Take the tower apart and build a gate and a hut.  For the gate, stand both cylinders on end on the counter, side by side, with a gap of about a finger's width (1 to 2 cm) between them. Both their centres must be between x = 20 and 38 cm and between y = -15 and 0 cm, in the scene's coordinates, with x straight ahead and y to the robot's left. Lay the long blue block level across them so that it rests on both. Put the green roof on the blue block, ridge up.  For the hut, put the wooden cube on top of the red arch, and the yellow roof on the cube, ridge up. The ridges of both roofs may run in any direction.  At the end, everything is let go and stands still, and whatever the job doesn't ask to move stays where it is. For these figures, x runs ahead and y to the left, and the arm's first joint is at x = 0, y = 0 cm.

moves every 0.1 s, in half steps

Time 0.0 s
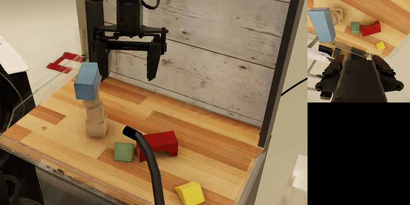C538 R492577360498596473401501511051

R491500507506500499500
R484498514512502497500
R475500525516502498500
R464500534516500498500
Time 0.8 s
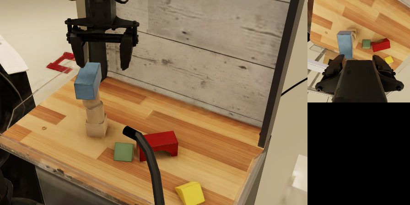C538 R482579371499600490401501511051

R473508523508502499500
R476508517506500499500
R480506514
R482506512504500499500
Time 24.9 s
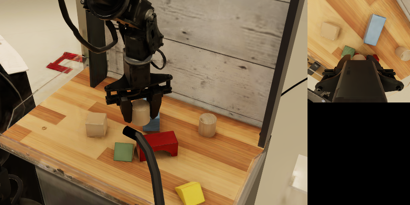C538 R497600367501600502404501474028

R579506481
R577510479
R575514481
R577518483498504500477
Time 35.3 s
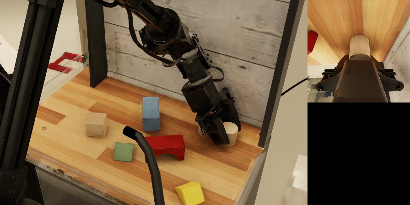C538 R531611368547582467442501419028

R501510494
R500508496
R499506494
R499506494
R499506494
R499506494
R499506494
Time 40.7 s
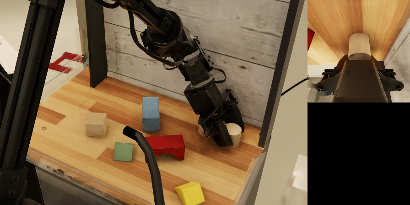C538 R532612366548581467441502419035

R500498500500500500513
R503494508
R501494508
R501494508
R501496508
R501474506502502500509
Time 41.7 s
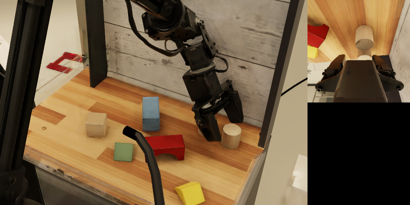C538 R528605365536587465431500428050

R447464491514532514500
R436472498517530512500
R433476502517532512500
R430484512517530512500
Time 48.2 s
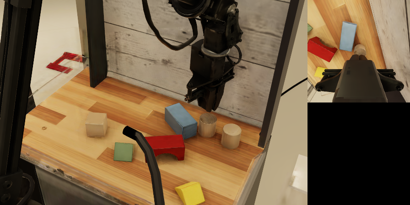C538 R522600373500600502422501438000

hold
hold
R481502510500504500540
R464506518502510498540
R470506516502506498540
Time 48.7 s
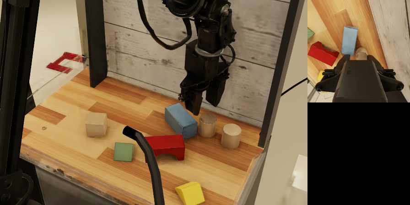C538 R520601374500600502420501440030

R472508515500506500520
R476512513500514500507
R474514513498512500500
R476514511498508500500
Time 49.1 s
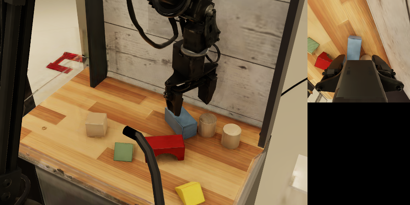C538 R515602377500600502416501446049

R483512508
R485512506500508498500
R489514507500510500500
R487514506498510500500
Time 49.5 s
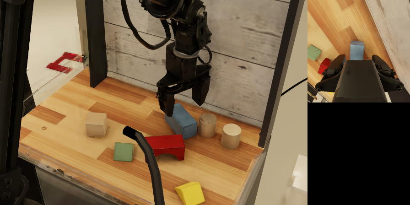C538 R512604378500600502413501452049

R489514505498510500500
R491510505500506498500
R494508503
R496504501
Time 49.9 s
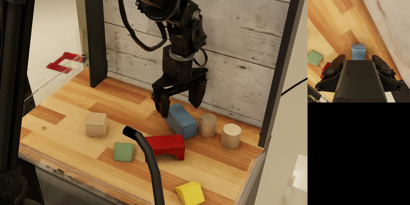C538 R511605379500600501411501455049

hold
hold
hold
R500514500
R500522502
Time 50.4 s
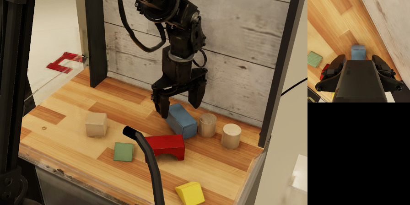C538 R511607379501600502411501455049

R500522498496500500500
R500518498
R500518500
R500518500
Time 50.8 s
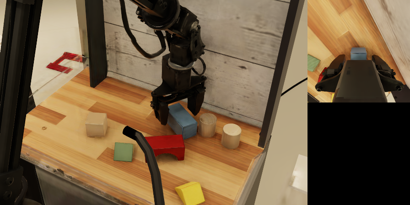C538 R511610379500600501410501456049

R500518500
R498516500
R500508498500498500460
R500504498500498500460
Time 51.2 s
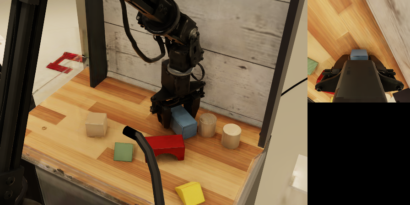C538 R511612379500600501410500456033

R500502500500500500463
R502500500500500500472
R500502498500500500472
R500502500500500500472
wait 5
R501476504
R501452504502500498490
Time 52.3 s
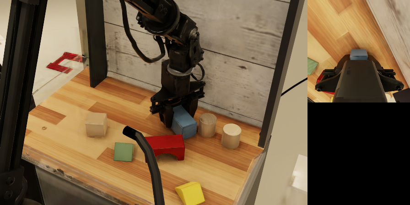C538 R510612379500600501410500456029

R502444502
R502440502
R515454496500486500490
R528462489500474500490
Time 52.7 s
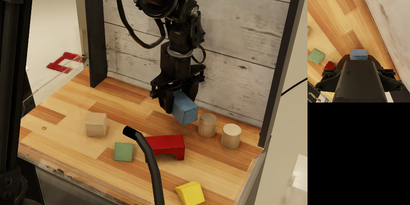C538 R510604379499600501414500449029

R541476479498472500490
R554482470498474500490
R558488471498476500490
R552492474498480500490
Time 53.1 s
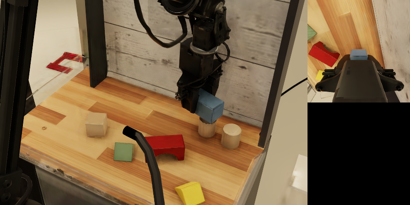C538 R518601376500600501425501434029

R539496479498484502490
R530502484498482500490
R526506489500480498490
R519504490500484498490
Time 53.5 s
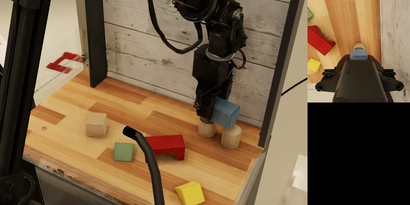C538 R523602373499600500437500423029

R511506493500494500490
R508506497
R504510497
R503512494498500500490
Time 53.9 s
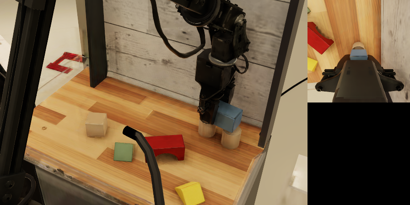C538 R525604373500600501438501422029

R503510494
R502506496
R504500499
R502498498
R502498496
R504498497
R504500497
R502498498
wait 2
R502500498500500500515
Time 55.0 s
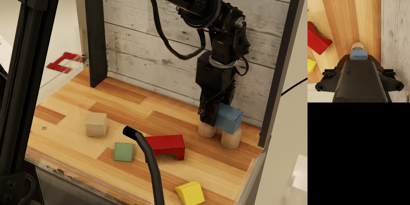C538 R525605373500600501438501422029

R502500500500500500515
R502500500500500500512
hold
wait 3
R500474502500502500509
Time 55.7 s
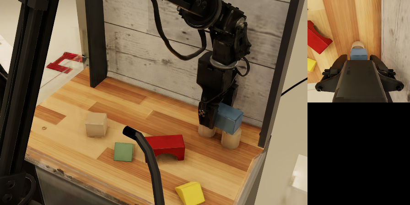C538 R525605372500600501438500422043

R500448504502504498509
R486448500500518500505
R477450503500530500500
R464466502500534502460
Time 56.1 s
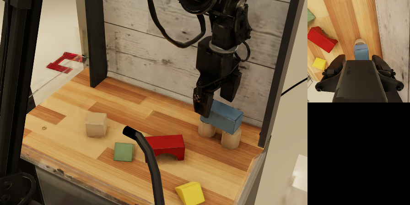C538 R524597372500600501426500433043

R458476501502532500460
R447484504502532500473
R439494503502534500493
R433502502502532500500
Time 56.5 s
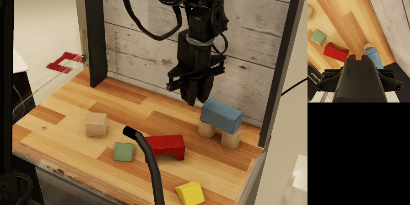C538 R515595371500600500411500454010

R429506501504532500500
R429514501502532500500
R429518501502532500500
R433522502502532500500
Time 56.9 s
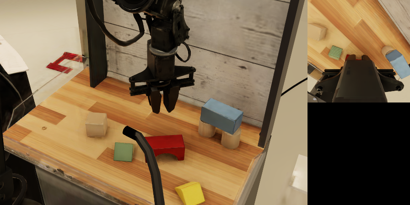C538 R502599370500600501402500478010

R441522501502528500500
R458514501502518500500
R468514500500516502500
R474516501500518502500
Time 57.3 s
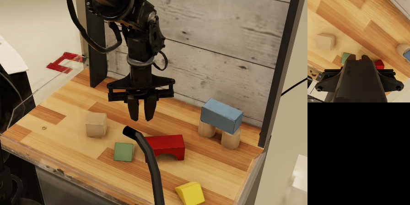C538 R496602370501600501400501493010

R476518499500516502500
R476516499500512502500
R482512500500510502500
R486510502500512502500
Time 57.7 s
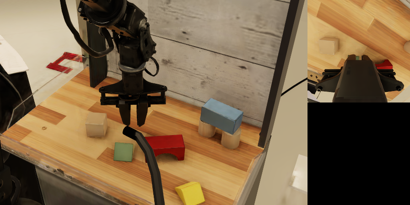C538 R493605370501600501400501502010

R486512502500516502500
R486516500500516502500
R486516500500516502500
R486512500500514502500
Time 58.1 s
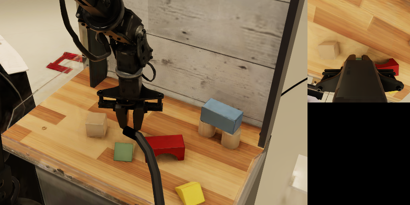C538 R492607369501600501401501513010

R490506501500506502500
R492502501
R494500503
R494500503
R494500501
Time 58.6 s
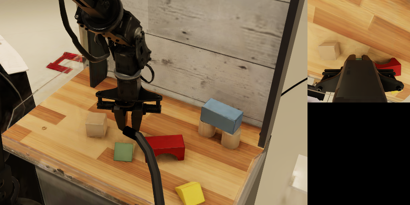C538 R491608369501600501401500514010

R494500501
R496500501
hold
hold
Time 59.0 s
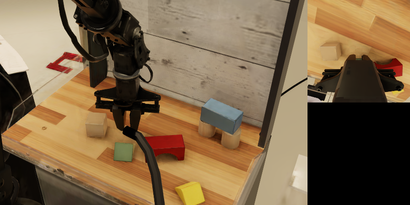C538 R491608370500600501401500514010

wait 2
R498512500500496500500
R498524498500492498500
R499526494
R501520490
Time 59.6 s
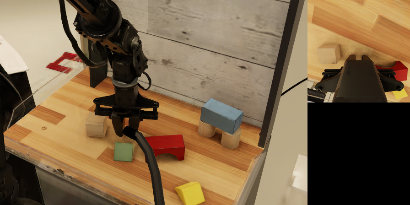C538 R490611369500600502401500514010

R504506486500504500500
R506498483502510500500
R504494482502512498500
R502494482502514498500
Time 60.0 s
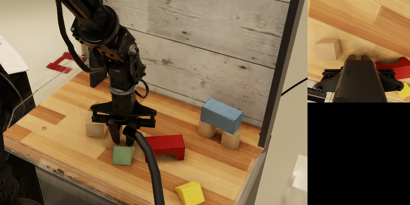C538 R489612366500600501401500517010

R502496480502516498500
R502496480502516498500
R502496482500514500500
R502496482500514500500
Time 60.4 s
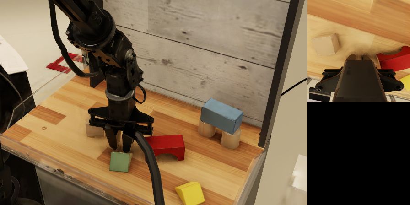C538 R488612363500600501404500527010

R502498484502514498500
R502498484502512498500
R503484490
R504472497
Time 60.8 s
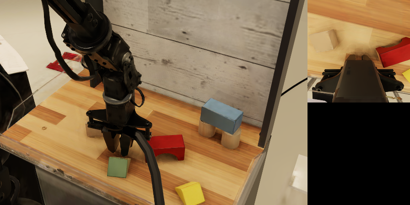C538 R488611360501600502405500532010

R499472494500500500540
R494480487498500500540
R494486487498498500527
R492490485496498501507
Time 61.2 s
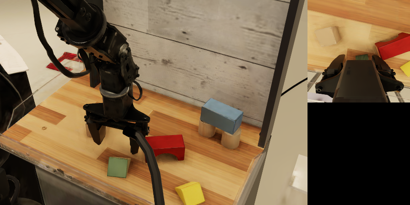C538 R487608359501600502406500533049

R496494487
R497496488
R498498484500500498500
R498498482
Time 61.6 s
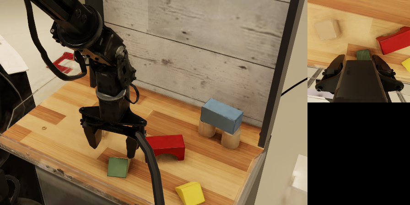C538 R486607356500600501406500533050

R499498490
R502498496
R504498499
R504498499
R504498500
R504498500
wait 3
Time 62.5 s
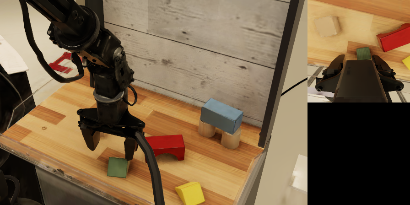C538 R485607356500600501406500533050

hold
R507508493506492499500
R511514489508486497500
R512516485506486499500
R507510491504494500500
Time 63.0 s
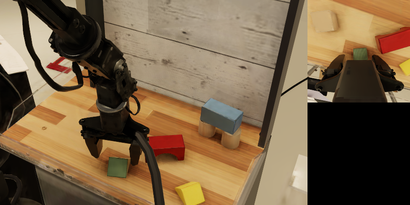C538 R487609354502600506403500525050

R503512494
R502514498
R500516498
R499518496
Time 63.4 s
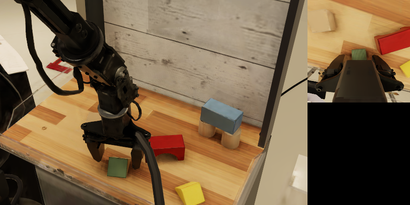C538 R487611354503600508403501525050

R500518496
R500514498496498501500
R500508496496498501460
R500504498498500502460
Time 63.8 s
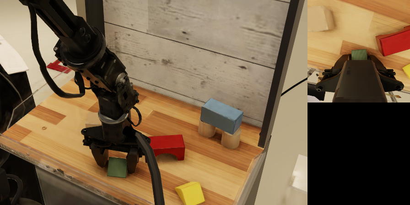C538 R487613354502600506403500525032

R500502500500500502463
R500502500500500500472
R500502498500500500472
R500502498500500500472
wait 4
R504474502500502500490
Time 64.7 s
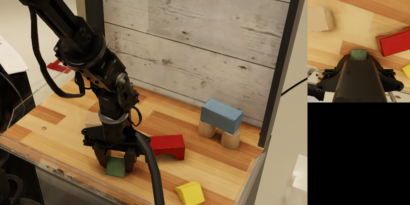C538 R487613354502600506403500525028

R509448507502506498490
R523432511502512498490
R534426518504516497490
R556434523502518498490
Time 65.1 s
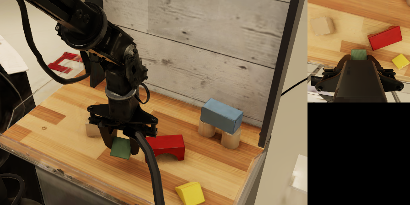C538 R491602355501600506405499532028

R573440527500520500490
R577456528498520500490
R572472525498516500490
R568478522498514500490
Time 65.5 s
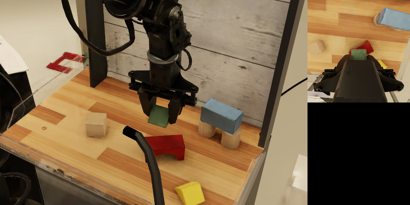C538 R506594362503600507410499543028

R545486512498508500490
R545492514496510500490
R558490519496514501490
R566490524498516502490
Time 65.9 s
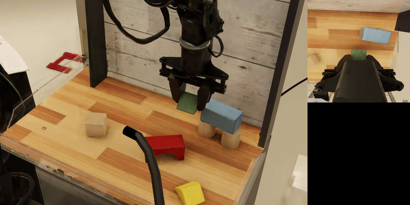C538 R516592366503600507413500550028

R560500519498516502490
R550506516498516500490
R539508511498514502490
R527510507498512500490
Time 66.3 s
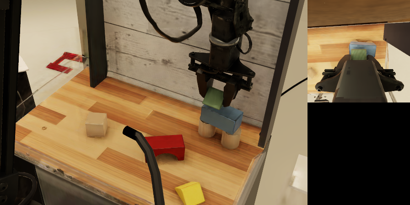C538 R526593369504600506419499558028

R519512506500512500490
R515512506500510498490
R512504503500506498490
R506504503
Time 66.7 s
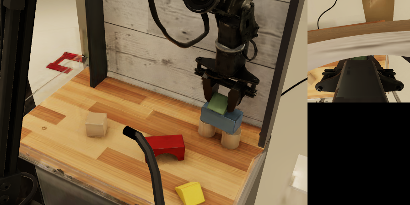C538 R528596370503600506422499562028

R502506500
R500510500498502500490
R500512498
R498512498
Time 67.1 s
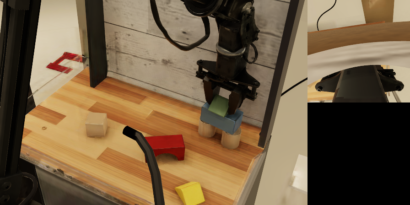C538 R528598370504600506422499563028

R500506500
hold
hold
hold
hold
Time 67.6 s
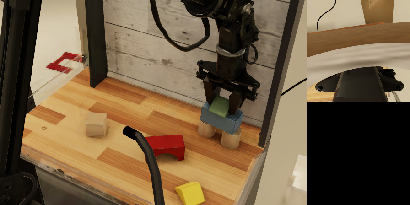C538 R528598370504600506423499563028

R500500500500500500515
R500500500500498500515
R498500500500498500513
hold
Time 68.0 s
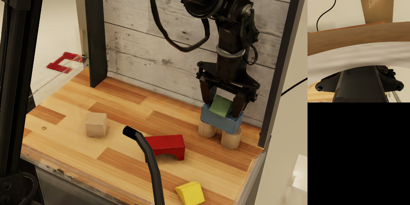C538 R528598370504600506423499563042

hold
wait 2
R502474502500498500509
R502450502502494498509
R484452502500486500505
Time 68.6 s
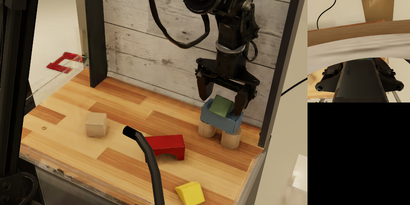C538 R528595369503600505421499562050

R465460506498480502500
R445474507498478502500
R430482512500476500500
R420494512500478500500
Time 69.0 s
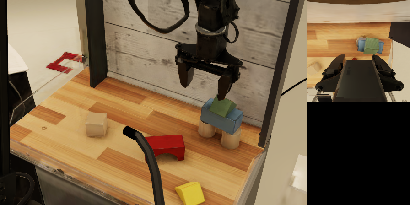C538 R518590371503600505414500551050

R420500510498482502500
R424504511500484500500
R426510509500484500500
R424514509498484500500
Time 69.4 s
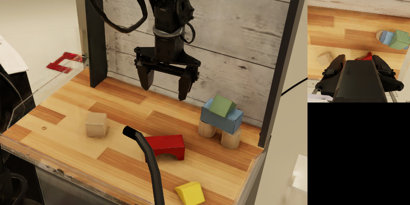C538 R504592372501600504409500541050

R424516509500484500500
R449510508500488500500
R451512506500488500500
R441520507500486500500
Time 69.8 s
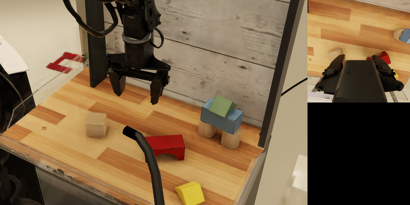C538 R493596373501600504406500534050

R431524506498484502500
R455514507500488500500
R465516504500490500500
R468520502498492502500
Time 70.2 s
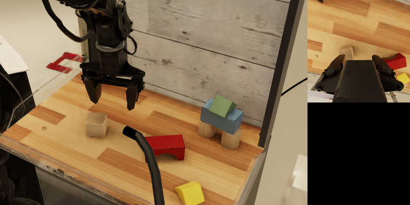C538 R484599374501600504404500526050

R466522502496490501500
R471518503498492500500
R476516499498492502500
R484510500
